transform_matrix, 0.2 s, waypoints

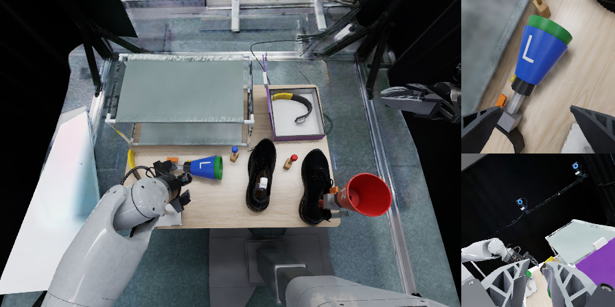R 409 -123 411, 15 99 -6, 82 -16 -54, 21. L 300 358 138, 38 -14 -92, -85 -44 -29, 73. Camera 165 202 792, 32 0 -95, -1 -100 0
right matrix: 0.545 0.825 0.151 0.409 -0.032 -0.159 0.987 -0.123 0.838 -0.542 -0.060 0.411; gripper: 0.021
left matrix: 0.360 -0.853 0.378 0.300 -0.890 -0.436 -0.136 0.358 0.281 -0.287 -0.916 0.138; gripper: 0.073

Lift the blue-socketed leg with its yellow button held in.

right matrix: 0.544 0.825 0.151 0.409 -0.032 -0.160 0.987 -0.123 0.838 -0.542 -0.061 0.411; gripper: 0.022
left matrix: 0.223 -0.937 0.270 0.328 -0.962 -0.256 -0.097 0.342 0.160 -0.238 -0.958 0.115; gripper: 0.072
